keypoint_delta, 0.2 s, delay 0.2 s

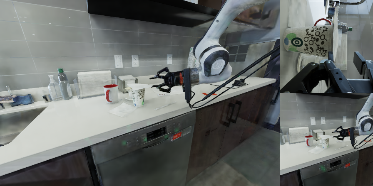R 64 113 532, -97 15 20, -15 -99 3, 40. Camera 252, -1 31 95, 100 4 0

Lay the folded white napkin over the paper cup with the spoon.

R566469480507540497494462498
